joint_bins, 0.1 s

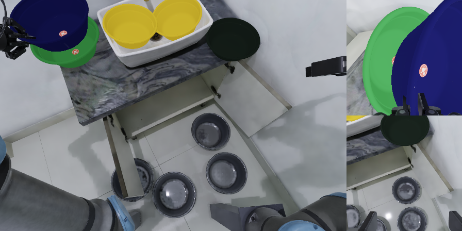R joints -72 -55 -112 -78 84 15, 373 -358 404, 46 2 -89, 2 -100 -1, 88. L joints -54 -111 -97 -39 54 -37, 716 475 220, 62 -26 -74, 67 -31 67, 14. Camera 155 4 752, 38 -4 -93, -9 -100 0

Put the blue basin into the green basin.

128 128 128 128 128 128 255 128 126 127 130 128 128 0
